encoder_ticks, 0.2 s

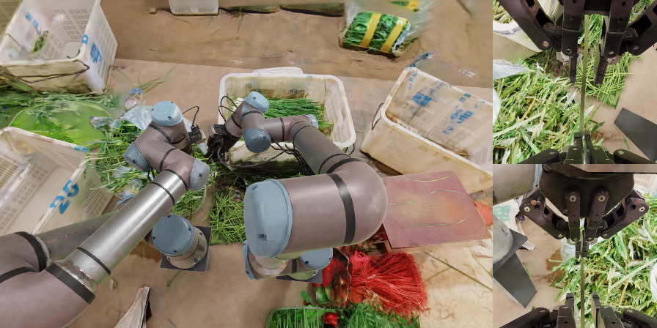R joints 103 -88 124 -115 -53 72, 311 162 530, -28 55 -79, 89 46 0, 22. L joints 66 -123 141 -108 -91 -143, 270 235 530, -1 0 -100, -87 -50 1, 5. Camera -140 -5 1378, 46 2 -89, 9 -100 2
3216,1041,3463,741,1448,2869,22,2802,643,3656,821,1018,421,5

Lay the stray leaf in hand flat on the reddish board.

3220,1043,3467,733,1449,2874,0,2802,643,3656,821,1018,421,0
